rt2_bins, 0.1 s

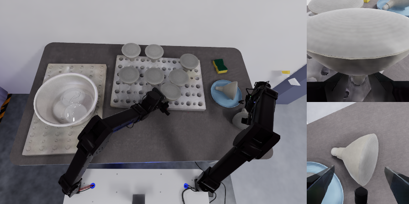R 337 -573 105, -2 -30 -95, -93 36 -9, 89. L 435 -141 63, 54 -65 -54, -77 -64 0, 33. Camera 2 -2 925, 44 -7 -90, -2 -100 7

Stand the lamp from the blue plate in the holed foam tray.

0 128 126 120 128 128 128 6 129 127 126 126 126 128 255
